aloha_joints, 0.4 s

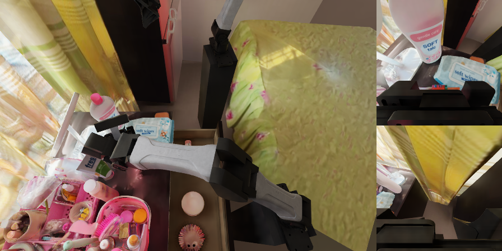R joints 0 73 72 -42 0 0, 335 -381 229, 73 1 -69, 1 -100 0, 74. L joints -27 142 125 -45 32 45, 473 73 50, 12 -66 -74, -98 -17 0, 36. Camera 323 366 714, -10 -46 -88, -98 21 0
[-0.470, 2.472, 2.184, -0.787, 0.561, 0.783, 0.49, 0.005, 1.270, 1.255, -0.740, -0.008, -0.005, 1.00]

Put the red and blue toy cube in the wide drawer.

[-0.477, 2.203, 1.939, -0.754, 0.389, 0.526, 0.35, 0.005, 1.270, 1.255, -0.740, -0.008, -0.005, 1.00]
